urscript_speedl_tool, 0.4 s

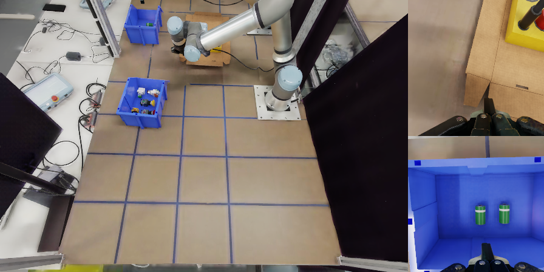R -363 794 1363, 1 100 -1, 3 1 100, 0. L -99 925 1058, 6 91 42, 98 -14 16, 0. Camera 1020, 3 89 46, 100 -3 0

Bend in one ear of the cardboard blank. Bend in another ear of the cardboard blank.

speedl(in_tool([0.000, 0.000, 0.000, 0.00, 0.00, 0.00]), a=5) # right
rq_move(255) # right
speedl(in_tool([-0.041, -0.028, -0.004, 0.04, 0.11, 0.30]), a=5) # left
rq_move(255) # left
